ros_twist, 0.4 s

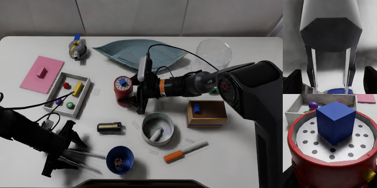R 363 34 57, 11 92 -37, 99 -11 0, 62. L 158 168 19, -16 -57 -80, 96 -28 0, 61. Camera 0 -28 706, 48 0 -88, 1 -100 0

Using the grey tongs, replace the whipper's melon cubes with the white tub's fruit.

right_twist: {linear: {x: 0.000, y: 0.000, z: 0.000}, angular: {x: 0.00, y: 0.00, z: 0.00}}
right_gripper: {position: 0.051}
left_twist: {linear: {x: -0.001, y: -0.001, z: 0.000}, angular: {x: 0.01, y: -0.01, z: 0.00}}
left_gripper: {position: 0.059}
